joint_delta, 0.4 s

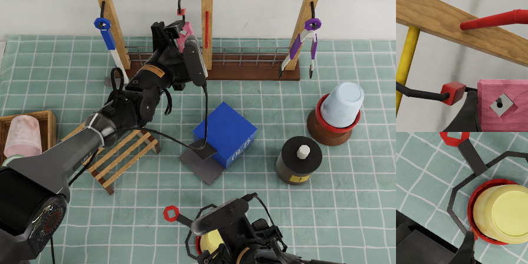R joints 80 75 -52 -22 56 59, 116 -39 135, 34 21 -92, 51 -86 -1, 76. L joints -27 110 -75 -20 -14 82, 516 49 174, 87 -35 -35, -45 -26 -86, 61. Camera -4 -1 862, 41 2 -91, 2 -100 -2

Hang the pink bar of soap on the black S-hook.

R500500500500500500501 L513515500597487412488
